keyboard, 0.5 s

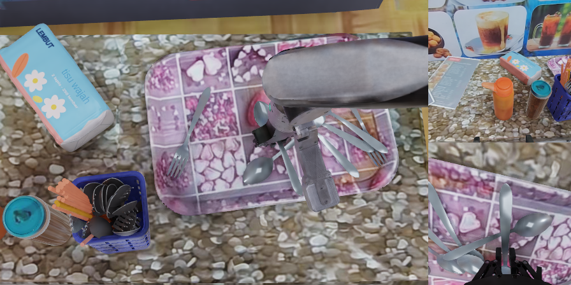R 106 915 255, 0 100 0, -94 0 -35, 11. L -392 701 -61, 0 58 82, 100 2 -1, 69. Camera 959, 0 97 26, 100 0 0

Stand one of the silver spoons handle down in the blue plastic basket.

R> a70 r87 s37 k6 q22 j17 x11
